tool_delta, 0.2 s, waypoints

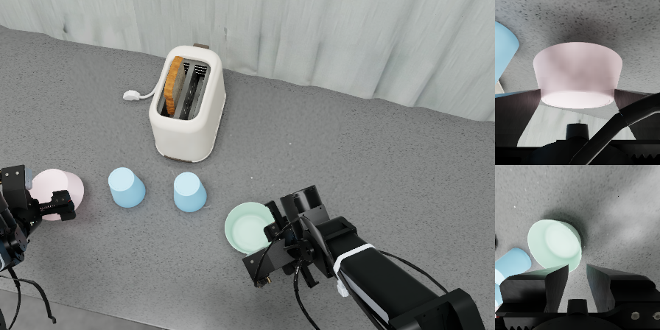R 75 887 228, -31 93 19, 46 32 -83, 24. L -395 895 326, 2 73 68, -98 14 -12, 82. Camera 991, 2 91 41, 100 -2 0

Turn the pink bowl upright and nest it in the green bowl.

R497495491502491510501 L478472484509498495490
